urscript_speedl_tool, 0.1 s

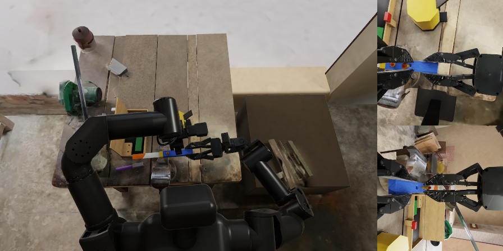R -7 1075 342, -98 19 -8, -8 0 100, 28. L -48 1030 340, 4 100 1, 17 0 -99, 13. Camera 1265, 0 91 41, 100 0 0

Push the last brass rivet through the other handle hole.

speedl(in_tool([0.000, 0.000, 0.000, 0.00, 0.00, 0.00]), a=5) # right
rq_move(255) # right
speedl(in_tool([-0.016, 0.000, 0.032, 0.00, 0.00, 0.00]), a=5) # left
rq_move(240) # left
